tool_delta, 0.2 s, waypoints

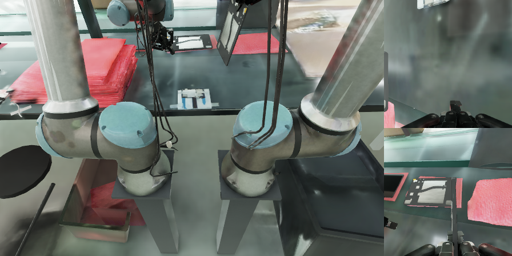R 173 310 902, -31 82 49, 95 22 23, 7. L -102 497 928, 54 84 3, -84 54 -4, 0. Camera 565, -2 74 68, 100 2 0

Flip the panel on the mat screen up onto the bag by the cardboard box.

R546539510455506478494 L430519489503500499500
